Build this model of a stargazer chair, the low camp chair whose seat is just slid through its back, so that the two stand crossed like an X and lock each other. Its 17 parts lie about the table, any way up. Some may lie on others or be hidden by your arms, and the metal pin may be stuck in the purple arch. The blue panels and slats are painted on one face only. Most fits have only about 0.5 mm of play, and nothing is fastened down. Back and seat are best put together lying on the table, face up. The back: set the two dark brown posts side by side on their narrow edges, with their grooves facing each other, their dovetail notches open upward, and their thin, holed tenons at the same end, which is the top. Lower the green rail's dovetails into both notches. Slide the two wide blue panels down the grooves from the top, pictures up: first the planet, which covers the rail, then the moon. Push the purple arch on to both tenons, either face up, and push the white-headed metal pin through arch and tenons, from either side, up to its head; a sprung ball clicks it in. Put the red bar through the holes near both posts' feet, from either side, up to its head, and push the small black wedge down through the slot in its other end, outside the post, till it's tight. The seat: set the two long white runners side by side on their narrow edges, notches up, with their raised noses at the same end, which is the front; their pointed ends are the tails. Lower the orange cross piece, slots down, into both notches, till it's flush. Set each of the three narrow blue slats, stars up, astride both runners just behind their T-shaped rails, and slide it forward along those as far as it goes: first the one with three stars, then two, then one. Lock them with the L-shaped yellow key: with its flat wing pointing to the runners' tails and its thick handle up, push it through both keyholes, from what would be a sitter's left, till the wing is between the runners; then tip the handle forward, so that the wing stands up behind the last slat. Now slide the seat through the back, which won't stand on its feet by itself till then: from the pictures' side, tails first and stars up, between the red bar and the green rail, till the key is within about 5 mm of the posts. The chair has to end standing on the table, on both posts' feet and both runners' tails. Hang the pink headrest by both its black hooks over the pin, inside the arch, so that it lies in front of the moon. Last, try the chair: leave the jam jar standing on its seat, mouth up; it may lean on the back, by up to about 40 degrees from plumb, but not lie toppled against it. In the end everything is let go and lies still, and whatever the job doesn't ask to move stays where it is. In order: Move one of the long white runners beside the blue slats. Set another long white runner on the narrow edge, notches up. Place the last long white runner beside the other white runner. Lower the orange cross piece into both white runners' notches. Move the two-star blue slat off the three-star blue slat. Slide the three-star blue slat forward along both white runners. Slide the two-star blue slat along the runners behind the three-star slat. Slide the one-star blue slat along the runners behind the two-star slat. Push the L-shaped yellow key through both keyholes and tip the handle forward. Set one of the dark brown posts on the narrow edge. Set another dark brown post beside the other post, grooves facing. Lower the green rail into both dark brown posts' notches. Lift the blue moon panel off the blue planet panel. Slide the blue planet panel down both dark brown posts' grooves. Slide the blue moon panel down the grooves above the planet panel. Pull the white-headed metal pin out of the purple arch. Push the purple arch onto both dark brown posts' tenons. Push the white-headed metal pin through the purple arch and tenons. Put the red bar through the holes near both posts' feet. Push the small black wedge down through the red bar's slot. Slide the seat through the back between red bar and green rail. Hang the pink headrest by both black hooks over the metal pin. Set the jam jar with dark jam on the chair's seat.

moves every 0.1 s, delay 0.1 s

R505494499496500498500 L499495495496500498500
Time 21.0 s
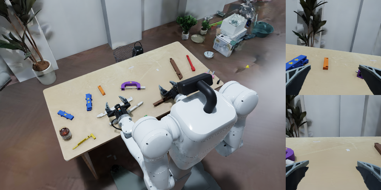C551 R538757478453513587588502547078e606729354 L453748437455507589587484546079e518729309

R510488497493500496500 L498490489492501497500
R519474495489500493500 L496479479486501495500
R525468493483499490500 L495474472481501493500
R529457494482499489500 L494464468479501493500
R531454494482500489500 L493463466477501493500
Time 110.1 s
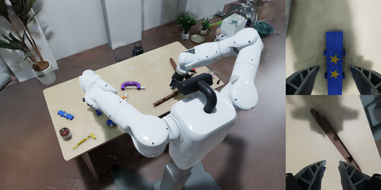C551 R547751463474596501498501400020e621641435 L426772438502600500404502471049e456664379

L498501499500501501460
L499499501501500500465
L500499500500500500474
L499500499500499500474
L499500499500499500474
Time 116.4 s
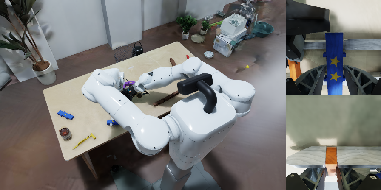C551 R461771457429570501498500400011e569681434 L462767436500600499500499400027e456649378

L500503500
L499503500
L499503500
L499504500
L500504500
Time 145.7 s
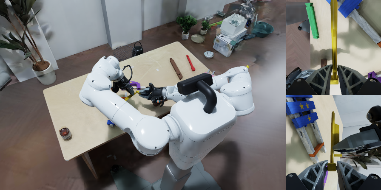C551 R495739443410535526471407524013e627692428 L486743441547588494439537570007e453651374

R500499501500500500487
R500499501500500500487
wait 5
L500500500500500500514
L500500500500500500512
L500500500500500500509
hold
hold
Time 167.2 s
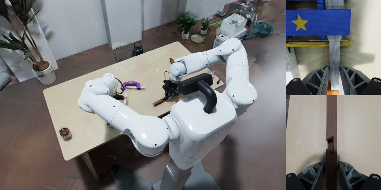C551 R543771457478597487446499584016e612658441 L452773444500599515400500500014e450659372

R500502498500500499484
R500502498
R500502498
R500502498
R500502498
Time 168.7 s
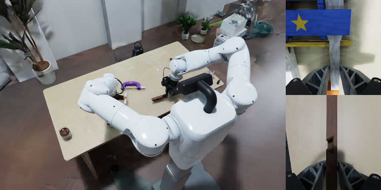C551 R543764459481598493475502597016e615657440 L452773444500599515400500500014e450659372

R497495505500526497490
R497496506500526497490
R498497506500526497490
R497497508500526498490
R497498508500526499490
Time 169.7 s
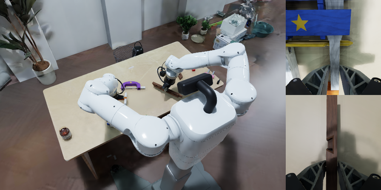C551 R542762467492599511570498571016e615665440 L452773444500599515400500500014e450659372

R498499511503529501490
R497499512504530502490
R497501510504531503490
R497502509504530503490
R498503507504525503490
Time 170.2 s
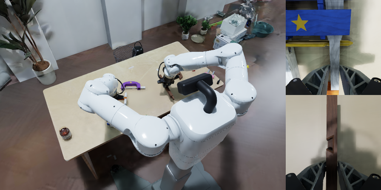C551 R541762474498598522598498521016e612666441 L452773444500599515400500500014e450659372

R497504505503521503490
R498509502502514502490
R498513501501508501490e498514499
R500510500500503501490e500511499
R499504499
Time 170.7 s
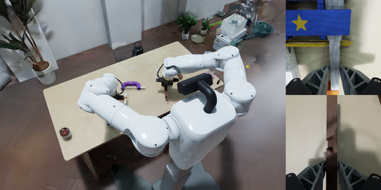C551 R541765475500597526600500498016e610670441 L452773444500599515400500500014e450659372

R500500500
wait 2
R499501500
R499502500
R500505500
R499507499
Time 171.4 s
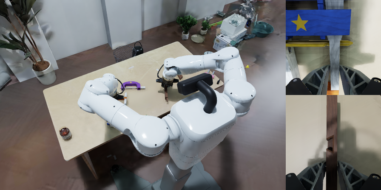C551 R541766475499597526600501498016e610671441 L452773444500599515400500500014e450659372

R500507499
R500507499
R500507500
R500507499
R500506499
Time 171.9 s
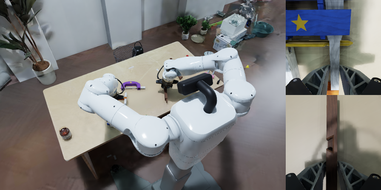C551 R541769475499597526600501498016e610673441 L452773444500599515400500500014e450659372

R500506499
R500505499
R500505499
R499503500
hold
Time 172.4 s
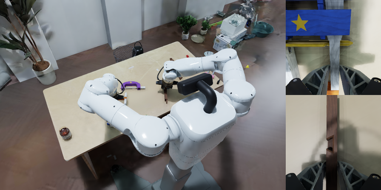C551 R540771475499597526600501498016e609674441 L452773444500599515400500500014e450659372

hold
hold
R500501499501500499514
R500501499501500499509
R500501499500500500506
hold
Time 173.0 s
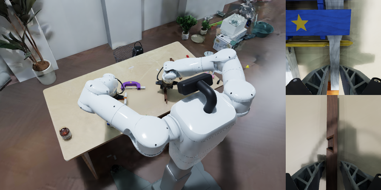C551 R540771475500596527600501498025e610673441 L452773444500599515400500500014e450659372

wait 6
R502490502501499500500
R504480505503498501500
R509473519507496502540
R514473529509494502540
R521482540512494502529
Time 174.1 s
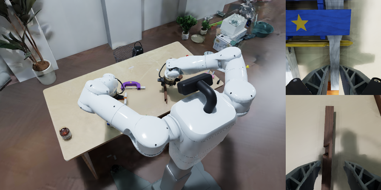C551 R545763482497594534600502504057e616670439 L452773444500599515400500500014e450659372

R525490547514493503510
R530496550514493502500e525504491
R532496553514493501500e521506491
R531498551513494501500
R531498552514494501500
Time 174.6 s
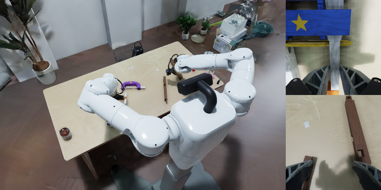C551 R558759508486581557598503519066e625670436 L452773444500599515400500500014e450659372

R526505544512495500500
R522511537509497500500
R513511526506497500500
R510510519505498499500
R504506509e498508499
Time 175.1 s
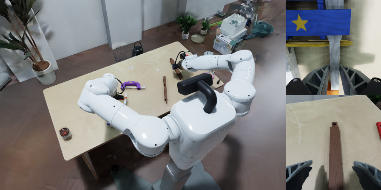C551 R567761526481570568596500527066e626672435 L452773444500599515400500500014e450659372

R501503502e500506499
hold
hold
hold
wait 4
R501509502500500500483
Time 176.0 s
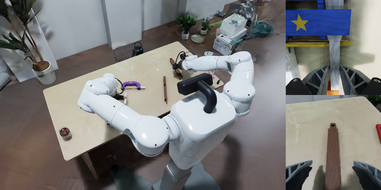C551 R567762526481570569596500527066e625674435 L452773444500599515400500500014e450659372

R500516503500500500483
R499518501500500500490
R499512500
R499509501
R498508503
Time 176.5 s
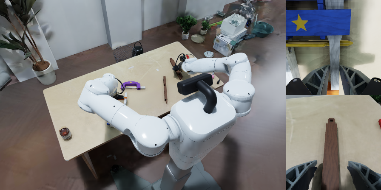C551 R567768528481570569596500526050e623677436 L452773444500599515400500500014e450659372

R498508502
R498508502
R498508502
R498508502
R498506501
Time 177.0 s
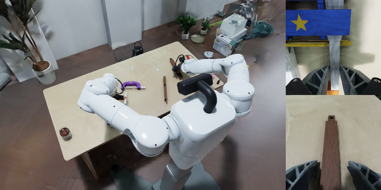C551 R567772529481570569596500527050e620679436 L452773444500599515400500500014e450659372

R498503500500500500460
R498501500500500500460
R498501499500500500464
R499501499500500500472
R499501499500500501472
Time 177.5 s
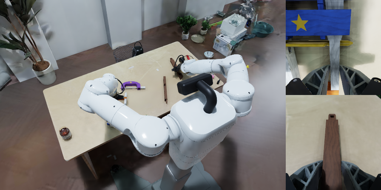C551 R567772530481570569596500526028e619680436 L452773444500599515400500500014e450659372

R499501499500500501472
hold
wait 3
L500500500500500500514
L500500500500500500511
L500500500500500500508
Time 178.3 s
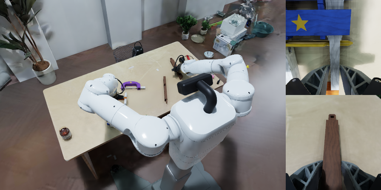C551 R567772530481569569597500526028e620680436 L452773444500599515400500500024e450658371

hold
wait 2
R497492496498498500490 L500491499501498498500
R494483492496497500490 L501482498502496496500
R488472488495495500490 L502475498504491493522
R483465486494493501490 L506473498505488490522
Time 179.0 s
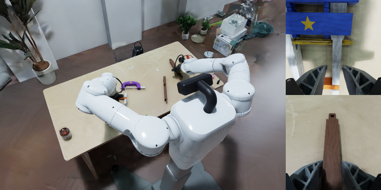C551 R564769524478575563595502531028e622676436 L454767443505598518400507493034e447656367

R474467476491490502490 L511473498505484486512
R468470467490488502490 L514474498506482483500
R463472461489486503490 L516475497505481481500
R462473459488485503490e504494499 L518476495504480479500
R462474459488486503490e501497500 L519476496503481478500
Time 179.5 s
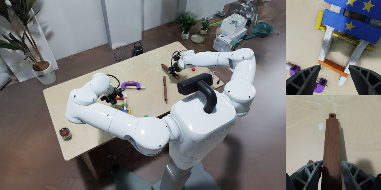C551 R549757504464586538585513551028e626669436 L463754442529590532416539464045e441654354

R461475458487486504490 L518477495501482478500
R461476457487485505490 L518476495500482478500
R460474460489485505490 L518476495499483477500
R461476459489485505490 L518477495498484477500
R460476458488485506490 L519478495497485476500e495510478
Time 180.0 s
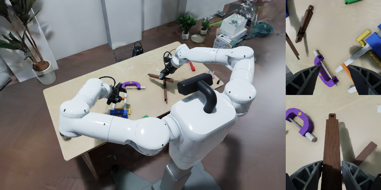C551 R529748478452588503567535565028e622667438 L474741439552573544455567441045e437655342

R462476458488486506490 L520478495496486475500e496511480
R462477459489486506490 L520479494495487475500
R463478461490486506490 L520481494494490476500
R465479463490487506490 L520483496494491477500
R471483470491490506490 L520491500495493482500
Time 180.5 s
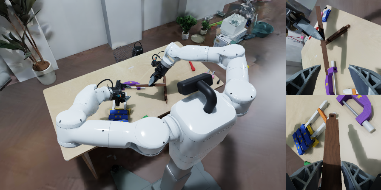C551 R510737454446578469544557569028e612666441 L485729438570549552503571430045e436659336

R475487475493492505490e478490505 L520499503495496486500
R482491482495494503490e481485504 L518503505496498490500
R488492490498495502490 L514504506498498494500e501509508
R494495499 L507503504499499497500e500507503
R497497503 L503501501
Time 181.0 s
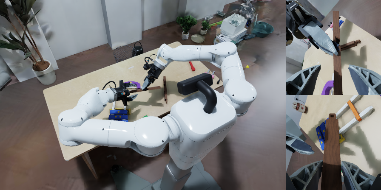C551 R502733444446571455532567567028e604664442 L492729440574540554518566427045e436661338

R499498504
R499498504
R499498504
R499498504
R498498503
R499498502
hold
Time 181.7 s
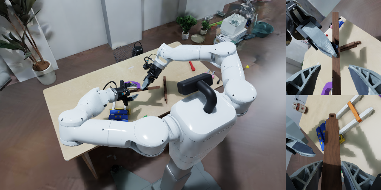C551 R502733444446572456532566568028e604664442 L492730440575540553518566427045e436662339

hold
hold
hold
L506504504501500501487
L510507507501500501487
L512508507501501500492
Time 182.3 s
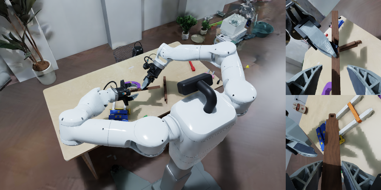C551 R501733445446572456532566568028e604664442 L495731442574540554517566427033e437662340

L507506505
L506504504
L506503505
L506503505
L505503504
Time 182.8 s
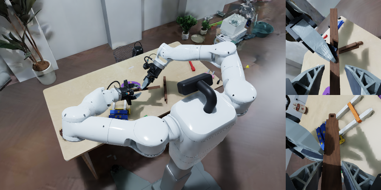C551 R502733445446572456532566568028e604664442 L498733444575539553517567427033e437664344

L504503504
L505503504
L504503503
L502502502
hold
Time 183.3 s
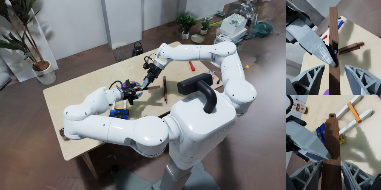C551 R502733445446572456532566568028e604664442 L500734445575539553517566427033e438664346

L499500501500499501468
L499500500500499501468
L500499500501500500482
L501500500500500500485
L501500500500500500485
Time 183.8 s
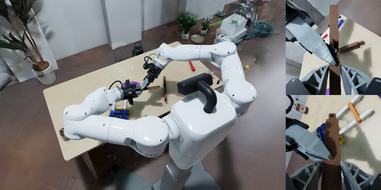C551 R501732444446572456532566568028e604664442 L500734446574540554517567428016e438664346

L501500500500500500485
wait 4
R500500500500500500514
R500500500500500500512
R500500500500500500510
hold
hold
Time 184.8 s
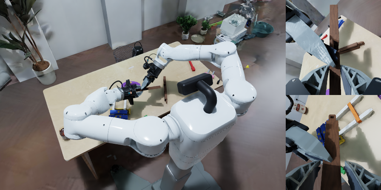C551 R501733445446572456532566568039e605663442 L500734445574540554517567428016e438664346

hold
R509489507
R517477514
R511482512
R504495505
R501502499
hold
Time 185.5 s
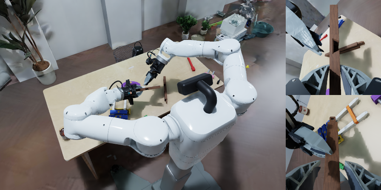C551 R506727448446571456532566568039e607659442 L500734446574540554517567428016e438664346

hold
R509498507500501498500 L501502502496497500490
R517495514500502497500 L502505505493495499490
R528498528501505495500 L507507508489493499490
R537504536502507493500 L508511511486490499490
R540512539502508492500 L510509511487489499490
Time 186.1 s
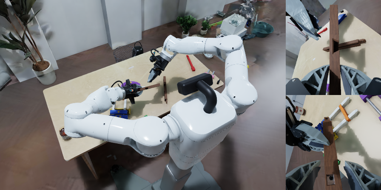C551 R518727459448576460542563565039e608653441 L501739450566549557530553420016e439663349

R538518537502508492500e500489498 L509509511487489499490
R535521535501508492500 L510507510488490499490
R533520533501508492500 L509507510489490499490
R534521533501509493500 L509508511489489498490e504506511
R537524534502509492500 L510509512489488498490e505508512
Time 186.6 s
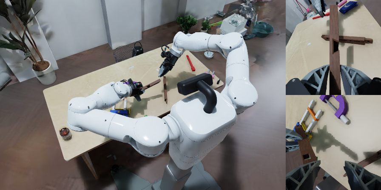C551 R534735475453582469557556560039e609651441 L503743455556560558546535419016e441663355

R531521529501507493500 L509508509491489498490
R525517523501506495500 L507506507493492499490
R516512514501504496500 L508508509491489499490
R510508508500502498500e489496501 L508509512489486498490
R504504503e487492501 L511513516487481498490
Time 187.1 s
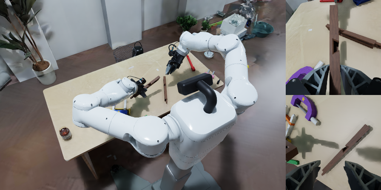C551 R544742485456586474566551555039e607653442 L506748460544569558565520426016e445668362

R504501503 L511517520485475498490
R501500501 L517518520486474497490e521531525
L516518521487473497490e525537525
Re490492500 L517520519488472496490
Re487490500 L516519519490472497490
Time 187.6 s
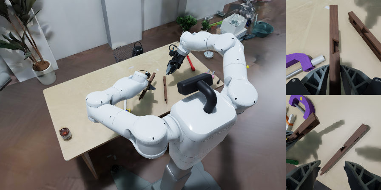C551 R544743486456586474566551554039e604651442 L509757471517582555594503466016e455679374

R503501501 L514518514492476498490
L512516511494480499490
L508517507497487499490e523521508
Re488492499 L506517503498493499490e516519502
Re489492499 L502513499498497499490
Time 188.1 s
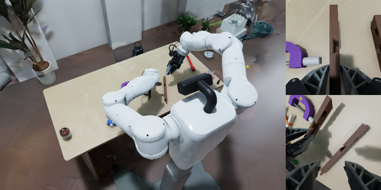C551 R544743485456586474567551554039e601649442 L513766476501587550600500498016e467689381

R503500501 L503504500
R500499501 L502500501
L502499500
L502499500
L502499500
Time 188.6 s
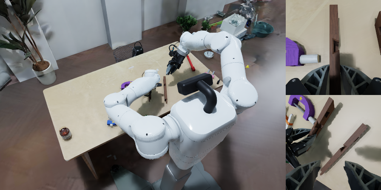C551 R545743486457586474567550555039e599648442 L513767476502587549600499498016e469691382

hold
hold
hold
L501500500
L501501501
L500504501
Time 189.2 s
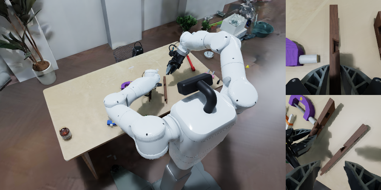C551 R545743486457586474567550555039e599647442 L514767476502587549600499498016e469691382

L499507500
L498508499
L499508500
L499508500
L499507500
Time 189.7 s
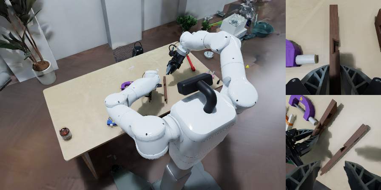C551 R545743486457586474567550555039e599647442 L514770477502587550600499497016e470692382

L498506500
L498505500
L498505499
L499505500
L499504500
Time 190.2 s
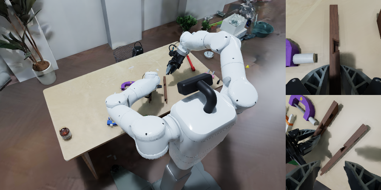C551 R545743486457586474567550555039e599647442 L514772477502587549600499497016e471692382

L499502500
L498502500
L498502500
L498501500
L500500500
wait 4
L500500500500500500514
L500500500500500500509
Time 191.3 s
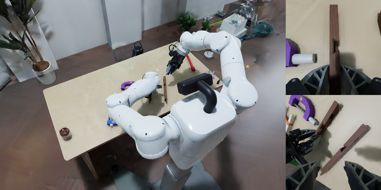C551 R545743486457586474567550555039e599647442 L514772477502587550600499498017e471692382

L500500500500500500506
hold
hold
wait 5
R497501494502497500522 L498493496
R493502489504494500522 L496487493
